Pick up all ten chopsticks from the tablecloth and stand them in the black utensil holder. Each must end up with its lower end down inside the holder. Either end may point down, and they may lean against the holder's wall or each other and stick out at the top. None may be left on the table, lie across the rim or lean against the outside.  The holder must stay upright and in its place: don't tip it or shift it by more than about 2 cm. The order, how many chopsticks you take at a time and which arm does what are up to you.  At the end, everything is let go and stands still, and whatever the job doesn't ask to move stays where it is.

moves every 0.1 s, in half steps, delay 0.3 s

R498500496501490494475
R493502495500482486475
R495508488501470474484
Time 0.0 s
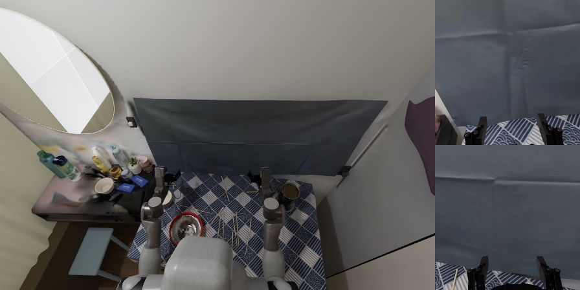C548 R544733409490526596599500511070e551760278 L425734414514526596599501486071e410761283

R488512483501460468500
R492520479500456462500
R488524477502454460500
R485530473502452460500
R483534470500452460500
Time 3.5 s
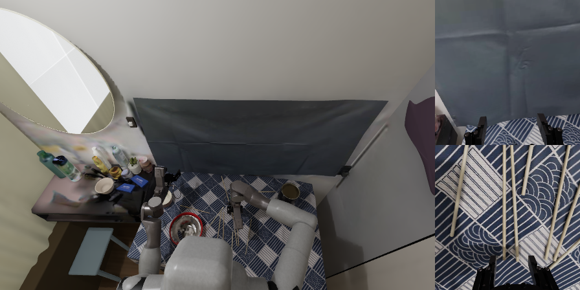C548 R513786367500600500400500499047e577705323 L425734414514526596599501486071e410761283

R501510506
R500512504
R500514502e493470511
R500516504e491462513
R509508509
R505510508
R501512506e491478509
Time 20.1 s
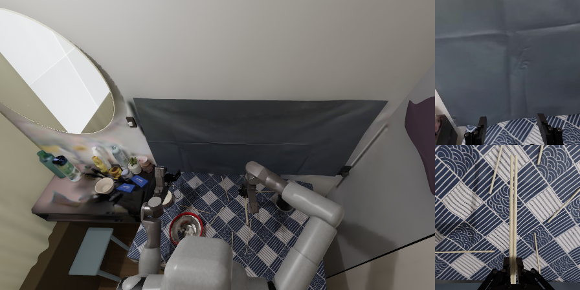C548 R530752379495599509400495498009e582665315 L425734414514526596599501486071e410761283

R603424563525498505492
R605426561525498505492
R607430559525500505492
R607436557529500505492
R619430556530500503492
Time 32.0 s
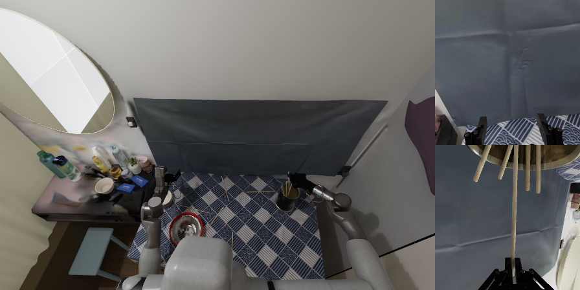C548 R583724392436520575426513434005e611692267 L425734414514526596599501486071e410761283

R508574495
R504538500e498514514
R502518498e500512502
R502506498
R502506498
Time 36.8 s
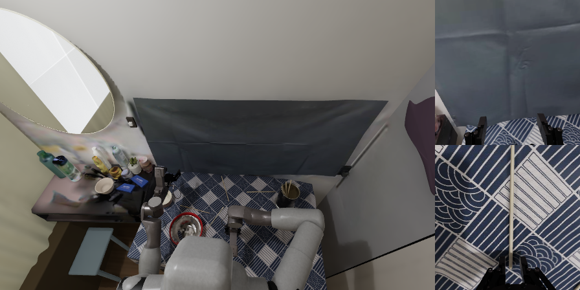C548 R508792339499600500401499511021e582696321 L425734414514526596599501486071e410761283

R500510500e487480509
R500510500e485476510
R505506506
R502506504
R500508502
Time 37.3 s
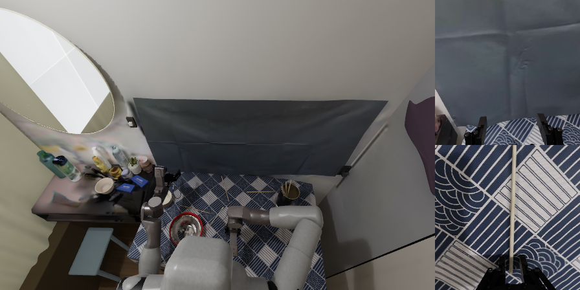C548 R508795340499600500401499511021e580693323 L425734414514526596599501486071e410761283

R500500500
hold
R500498500
hold
R500502500500500500491
R500508498500500500491
R500510498500500500482
R502510498500500500487
R502508500500500500495e491486507
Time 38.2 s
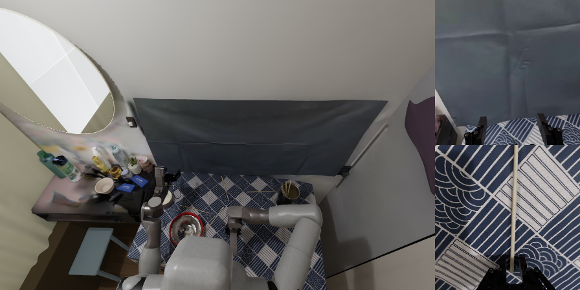C548 R509795340500600500401500510016e579691324 L425734414514526596599501486071e410761283

R502506500e489484507
R502488502
R504470502
R511438507512494503496
R516418514525486507496
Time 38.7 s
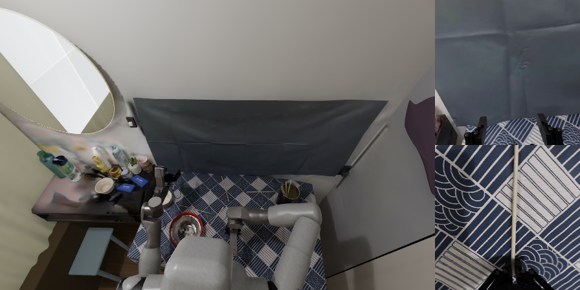C548 R509796340500600500401500510005e578689324 L425734414514526596599501486071e410761283

R526410521533482509496
R535408526535480508496e569450426
R524444516521488506496e541468451
R511480505506498501496
hold
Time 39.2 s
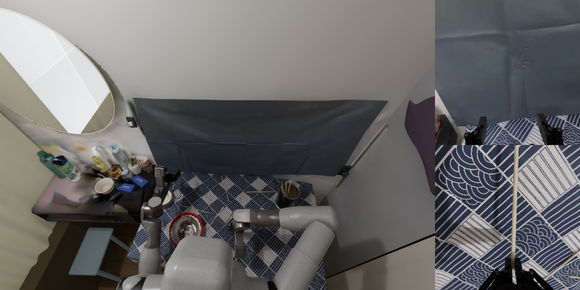C548 R513779343495598517400495499005e587681317 L425734414514526596599501486071e410761283

hold
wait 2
R513482513506496501496
R527464525512492503496
R548438549521490506496
R561422562525488507496
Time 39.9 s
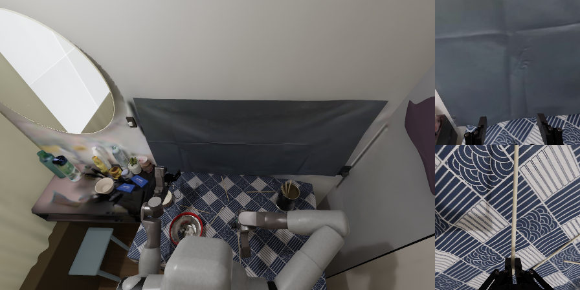C548 R516774345492597523400493495005e593677309 L425734414514526596599501486071e410761283

R572410575527490507496
R573406579527490507496
R576402586525490507496
R578402588525492507496
R580402588525492507496
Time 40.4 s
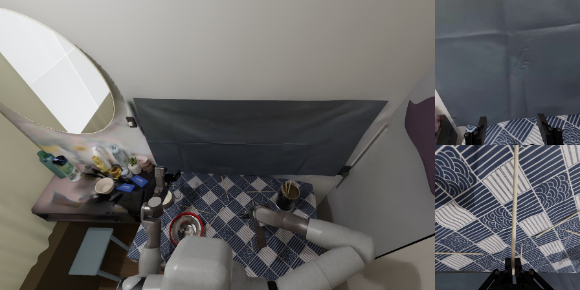C548 R528758357485591539402491481005e604677292 L425734414514526596599501486071e410761283

R579406584523492508496
R582406586523492506496
R584408586523492506496
R583410584525492507496
R585412581525490507496
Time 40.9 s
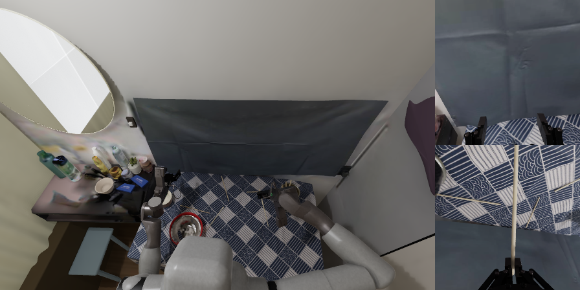C548 R546735378474580554406491468005e609681278 L425734414514526596599501486071e410761283

R589416581527488507496
R593416583531486507496
R587446561535484508496
R583474541537482510496e504524496
R562530493531482511496
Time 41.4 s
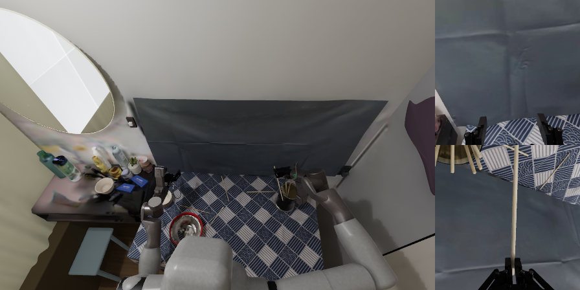C548 R566712398462564567411495454005e609682278 L425734414514526596599501486071e410761283

R544564461529484509496
R530588442527484507496
R524592439527484507496
R524602441523486508496
R526608445521486508496
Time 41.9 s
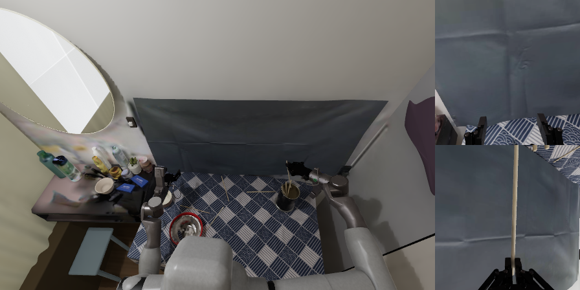C548 R580711401445536575421507439005e611688273 L425734414514526596599501486071e410761283

R526612459513490505496
R523614471504494502496
R510590485
R507574493
R504540498
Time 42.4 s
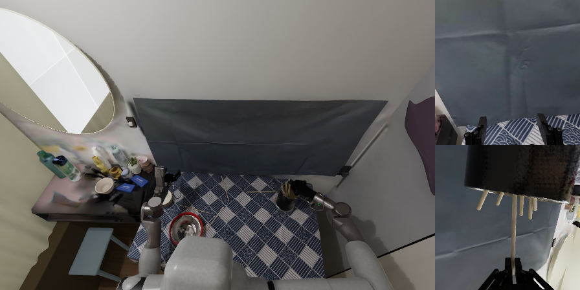C548 R585733389434515574428516432005e611692269 L425734414514526596599501486071e410761283

R504518498
R504504500
hold
hold
hold
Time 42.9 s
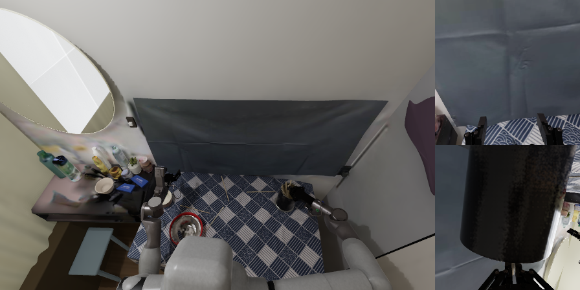C548 R586745388433516573429516431005e611692274 L425734414514526596599501486071e410761283

hold
hold
hold
hold
R500500500500500500518
R500500500500500500518
R500500500500500500514
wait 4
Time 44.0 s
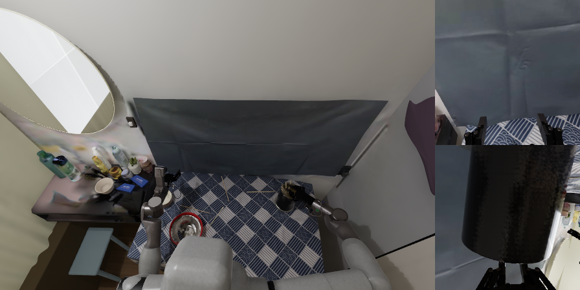C548 R586745388433516573429516431021e611692274 L425734414514526596599501486071e410761283

R500476500
R498452500
R489450511494492483500
R478468520484484463500
R466474542481480456500
R458480555479478454500
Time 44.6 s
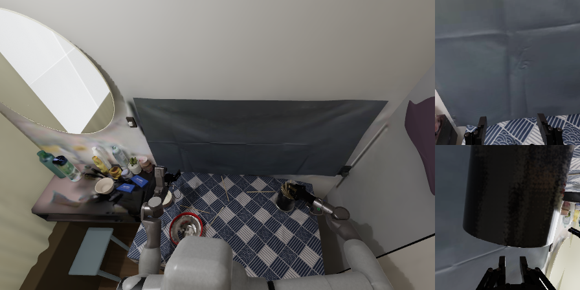C548 R586741388433521572430516430021e611691273 L425734414514526596599501486071e410761283

R452494561477476450500
R449504564477476450500
R442516562477478450500e444460619
R444528558475478450500e426464621
R437538551475476452500
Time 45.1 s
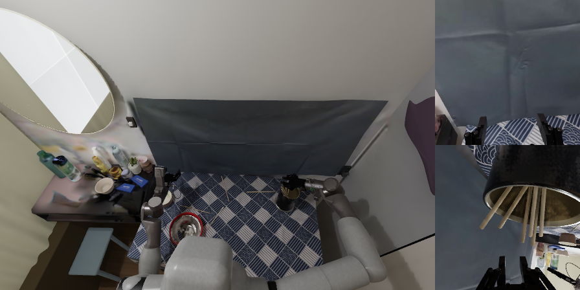C548 R577741398439561551452523415021e606684287 L425734414514526596599501486071e410761283

R438546545474476448500
R439556531472478449500
R438558523474478448500
R441568510474478448500e356514584
R442572502472478449500e343542573
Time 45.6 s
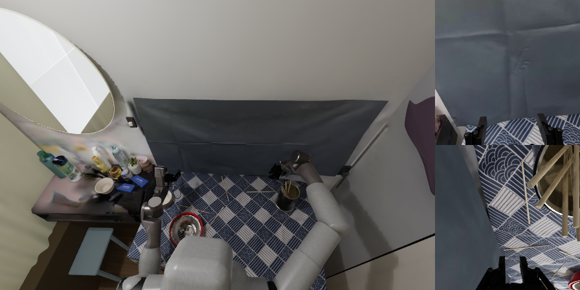C548 R563749410465591523480516403021e586677316 L425734414514526596599501486071e410761283

R442590488482484466500
R434610481492494485500
R453618471495498494500
R459614472
R478592480
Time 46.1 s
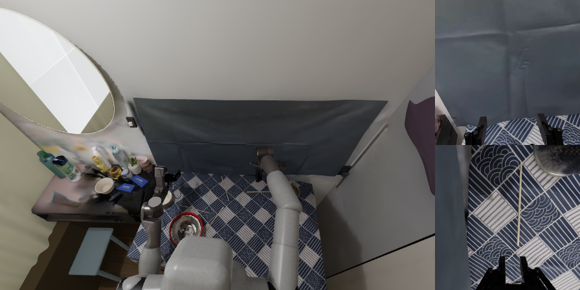C548 R548767411499600502499502400021e556683333 L425734414514526596599501486071e410761283

R489570487
R498534498
R500512498
hold
hold
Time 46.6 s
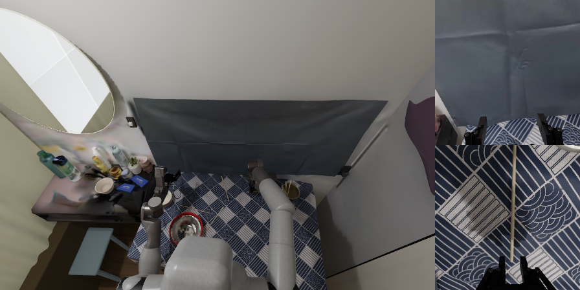C548 R541789407500600500500500400021e553693334 L425734414514526596599501486071e410761283

R500506502
R500512502
R500512500
R502512500
R502512502
R500512500
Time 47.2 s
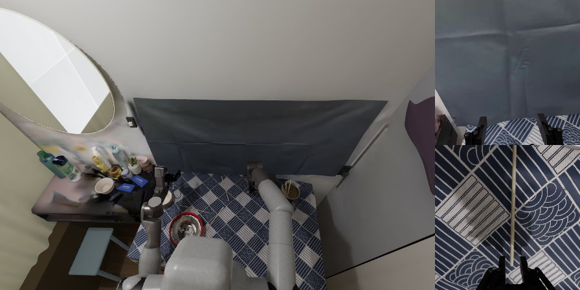C548 R541791407500600500500500400021e552694334 L425734414514526596599501486071e410761283

R500510500
R500508500
R502508502
R500508500
R500510500
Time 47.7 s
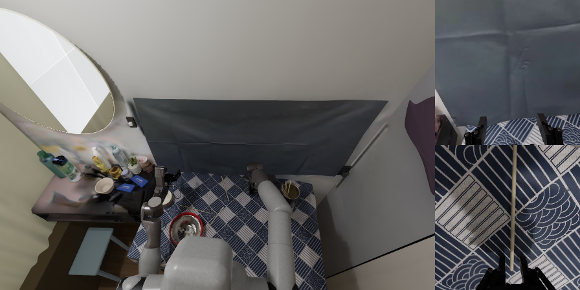C548 R541794407500600500500500400021e551696334 L425734414514526596599501486071e410761283

R500510500
R500500500
R500500500
hold
hold
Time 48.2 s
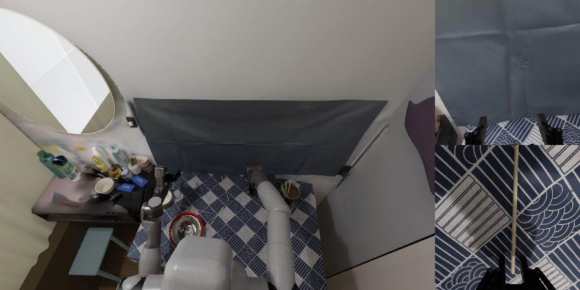C548 R541795407500600500499500400021e550698334 L425734414514526596599501486071e410761283

R500504500500500500491
R500508500500500500491
R500510498500500500482
R500510498500500500487
R500508498500500500495
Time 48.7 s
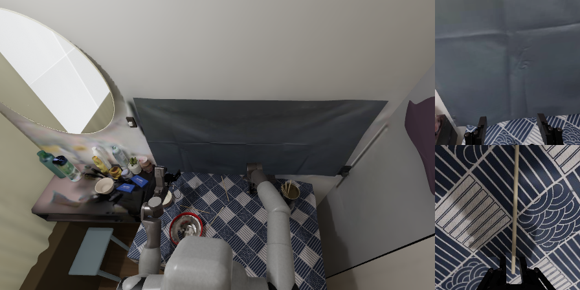C548 R541795407500600500499500400016e550698334 L425734414514526596599501486071e410761283

R500508498
R500490498
R500472498
R502438500
R504412504
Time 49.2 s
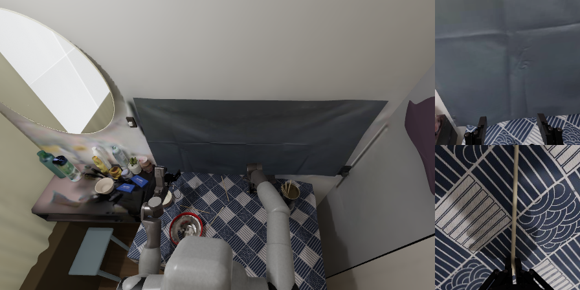C548 R541796407500600501499501400004e550697334 L425734414514526596599501486071e410761283

R503398506
R501398506
R500436504
R500476504
hold
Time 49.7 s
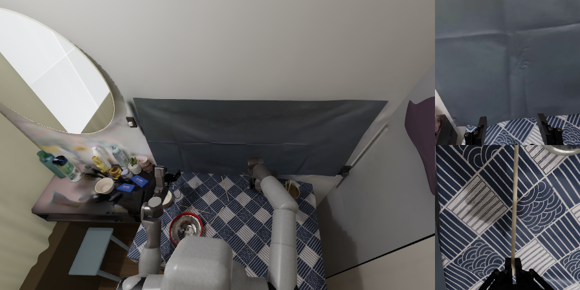C548 R541779406500600500499500400004e555687334 L425734414514526596599501486071e410761283

hold
hold
R504476500503502506496
R506450499505504512496
R513408513512508519496
R516382520515512525496
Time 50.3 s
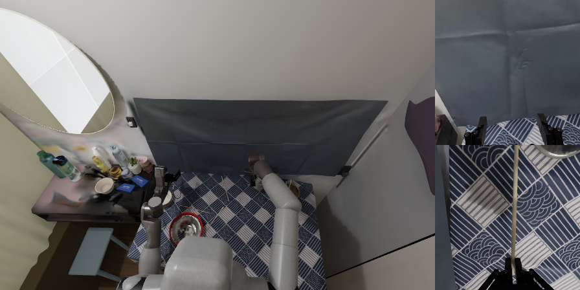C548 R541773407500600501499501400004e557681333 L425734414514526596599501486071e410761283

R525366531517514530496
R528362535520514532496
R537360528522518536496
R540360520524518540496
R547368489525520544496
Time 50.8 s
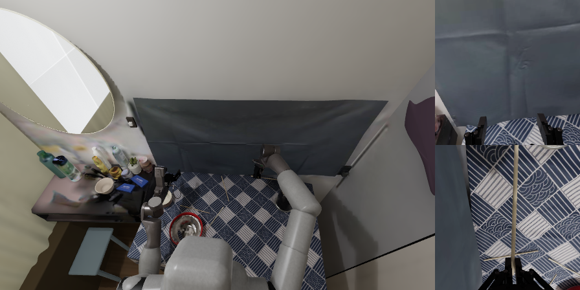C548 R544749410480597511490509401004e570671325 L425734414514526596599501486071e410761283

R549374465527520547496
R557394430527522549496
R558414407527522549496
R553452412525518546496
R549478430525518542496
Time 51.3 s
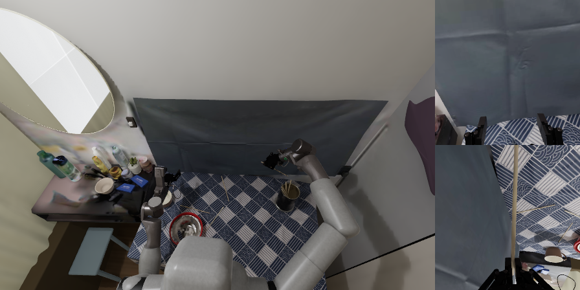C548 R554718408450579536467521408005e591667306 L425734414514526596599501486071e410761283

R554520456522516538496
R560544474520516536496
R566572481514516533496
R566580481511514531496
R566592481511514529496
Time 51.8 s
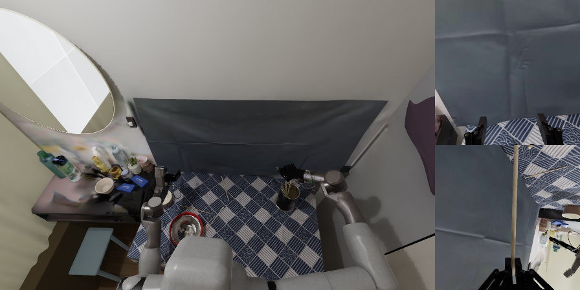C548 R568711392434546559445524420004e610683275 L425734414514526596599501486071e410761283

R564600481511514527496
R551608485504510518496
R537610488499508510496
R517588494
R510574495
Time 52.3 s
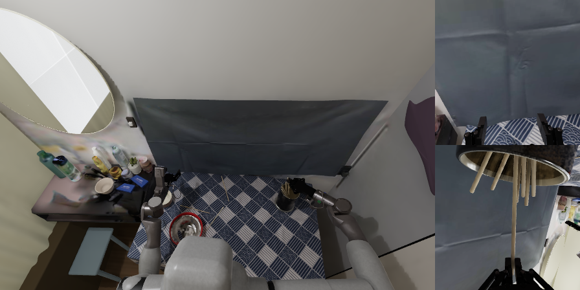C548 R582729388432518571431518430004e611691268 L425734414514526596599501486071e410761283

R504540500e497514512
R502518500e500514498
R504506498
R504506498
hold
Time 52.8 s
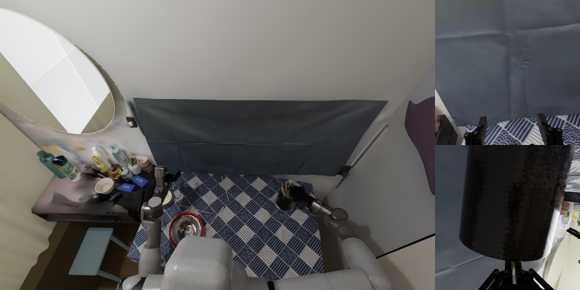C548 R585744388433516572429516431005e611692274 L425734414514526596599501486071e410761283

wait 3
R500500500500500500518
R500500500500500500518
R500500500500500500515
hold
hold
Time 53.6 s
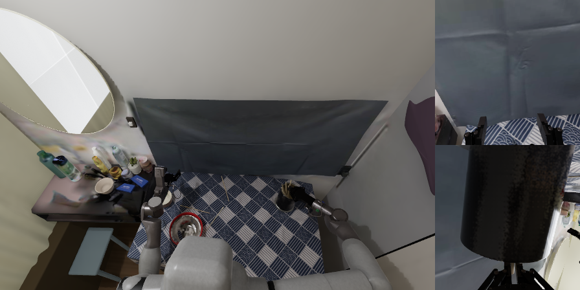C548 R586745387433516573429515431012e611693274 L425734414514526596599501486071e410761283

hold
hold
R500476498
R500452498
R474450501484516502500
R450470499468530501500
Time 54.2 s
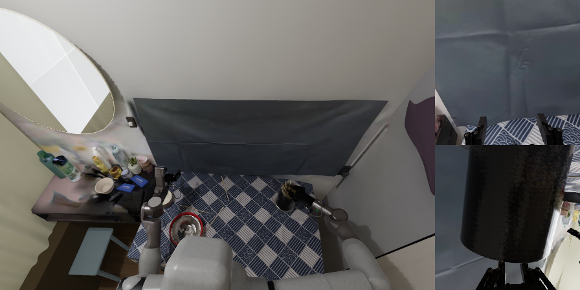C548 R586745387433517573429515431022e611693272 L425734414514526596599501486071e410761283

R415480491462534504500
R398492491460534502500
R376514485458532502500
R368526484458534502500
R359544481456532503500
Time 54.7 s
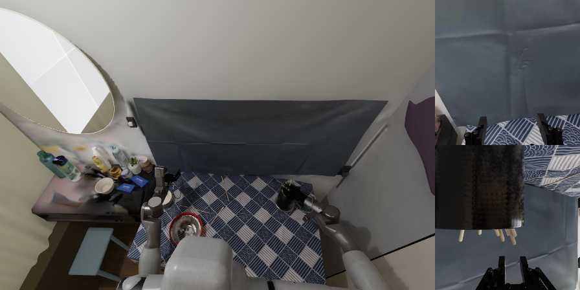C548 R577741387451537579415498448022e611694260 L425734414514526596599501486071e410761283

R355550481458528500500
R357562481458526500500
R361568481458526500500e457488662
R367572480458526499500e435506666
R363578480456528503500
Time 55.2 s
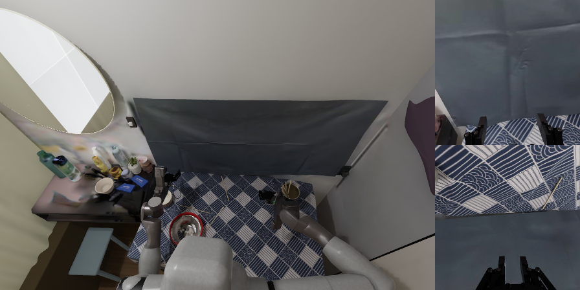C548 R547751384477566571403482485022e609690275 L425734414514526596599501486071e410761283

R370580484456530501500
R376578487456532501500
R386578486454534501500
R396578487452536501500
R419570491456536501500
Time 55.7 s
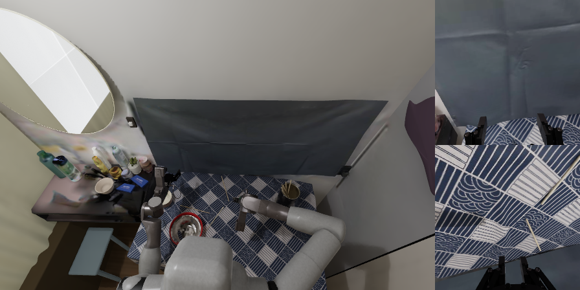C548 R516770380493589544404482522022e590690313 L425734414514526596599501486071e410761283

R435562493460534500500e394518546
R461546496468526501500e421502529
R482528504480518498500
R496512504490510499500
R498506498
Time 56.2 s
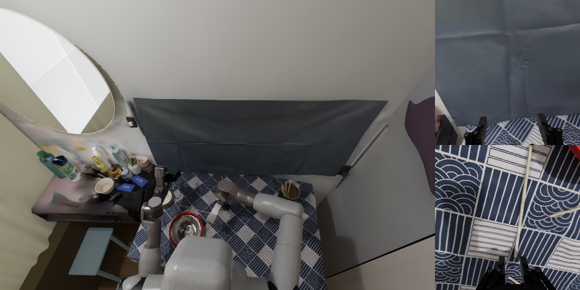C548 R495787376499600507416496555022e563698331 L425734414514526596599501486071e410761283

hold
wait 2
R500506502
R500512504
R500512504
R502514504e485478506
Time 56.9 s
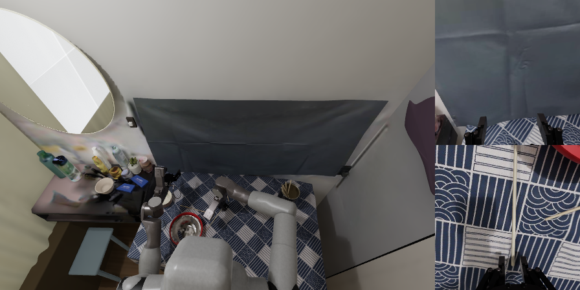C548 R494790377500600500420500560022e557698333 L425734414514526596599501486071e410761283

R502516504500498498500e483474508
R507510509502496496500
R503506506
R500506502
R500510500e490484503
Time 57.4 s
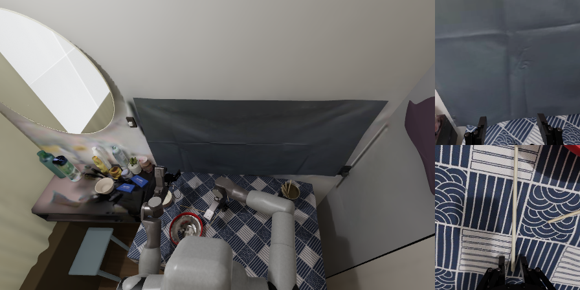C548 R494793377500600499419500559022e555696334 L425734414514526596599501486071e410761283

R500510500e488480503
R504506504
R500500500
R500500500
hold
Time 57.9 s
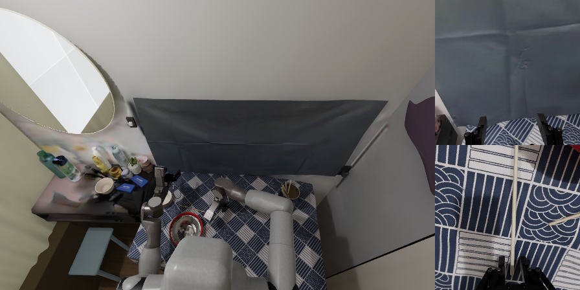C548 R494795377500600499419500559022e553695334 L425734414514526596599501486071e410761283

hold
R500504500500500500490
R500508500500500500490
R500510500500500500481
R500510500500500500487
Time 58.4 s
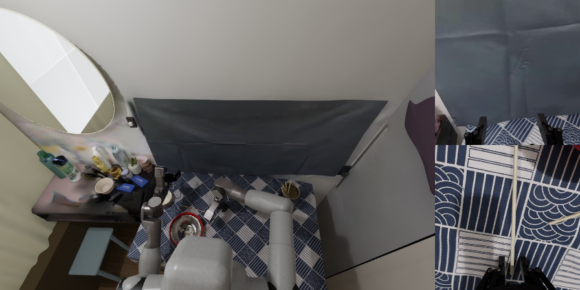C548 R494795377500600499419500559020e552694334 L425734414514526596599501486071e410761283

R502508498500500500495
R502508498e492488503
R504488500e496476502
R504470500
R512438503512490499496
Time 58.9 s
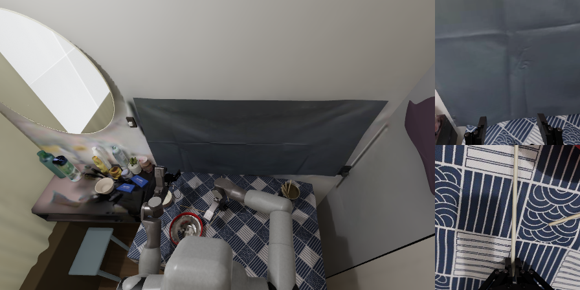C548 R493796378499600499419500559004e553694334 L425734414514526596599501486071e410761283

R521418508526484499496
R535408508534480500496
R545408507536478500496
R531442505520488500496
R512478501506498499496
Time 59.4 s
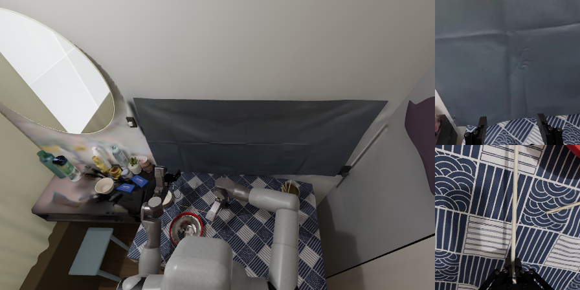C548 R496784378500599511415494553004e558684333 L425734414514526596599501486071e410761283

hold
hold
hold
hold
R519484506506496501496
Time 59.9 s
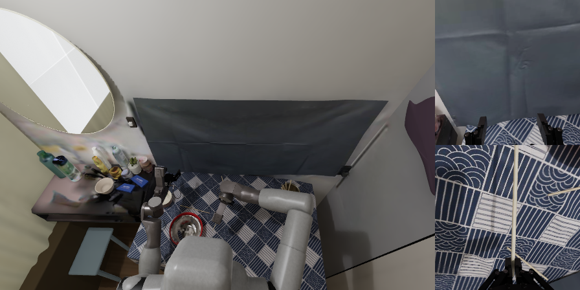C548 R501775379499597523412488545005e567676328 L425734414514526596599501486071e410761283

R536468512512492501496
R565444523518490500496
R582430531522488500496
R597420540524488501496
R601416539524488501496
R605416541522490502496
R603416543520490502496e572508422
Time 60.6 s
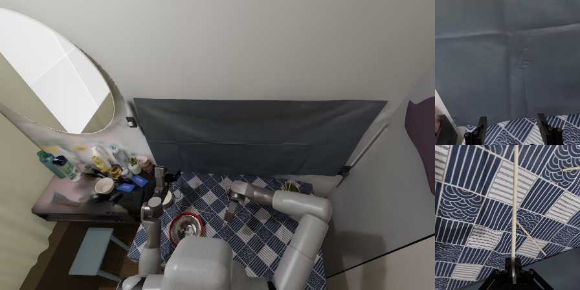C548 R515764384496593536408483535005e579671319 L425734414514526596599501486071e410761283

R603418545520492502496e565518427
R604418547522492502496
R605418545522492502496
R607418545520492502496
R609420545520492502496
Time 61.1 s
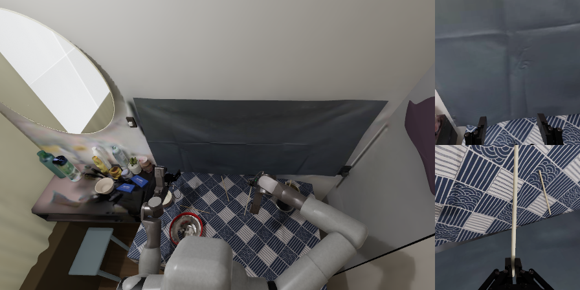C548 R540744394491585551405478520005e597670301 L425734414514526596599501486071e410761283

R610418547522492502496
R611420544522492502496
R613422542522490502496
R617426540526488501496e514530478
R621430537530488503496e512528483
